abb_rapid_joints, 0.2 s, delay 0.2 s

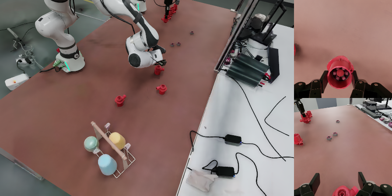R joints -1 25 7 -120 79 125 -133, 578 -275 146, 11 86 -49, 98 -16 -6, 77. L joints -30 -5 3 -154 0 148 -48, 370 358 124, -1 2 -100, 40 -92 -2, 45. Camera 853 -1126 859, -22 56 -80, 89 44 6
T_ROB_R: MoveAbsJ [-1.0,25.1,7.4,-119.6,78.5,124.9,-132.9], vmax, fine, tool0;
T_ROB_R: g_MoveTo 77.3;
T_ROB_L: MoveAbsJ [-29.7,-4.7,3.2,-154.3,-0.1,148.2,-48.1], vmax, fine, tool0;
T_ROB_L: g_MoveTo 44.9;

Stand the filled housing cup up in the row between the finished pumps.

T_ROB_R: MoveAbsJ [-2.8,23.0,4.8,-121.2,78.9,127.5,-130.1], vmax, fine, tool0;
T_ROB_R: g_MoveTo 77.7;
T_ROB_L: MoveAbsJ [-26.2,-10.6,7.4,-164.2,-0.2,153.6,-39.2], vmax, fine, tool0;
T_ROB_L: g_MoveTo 4.9;
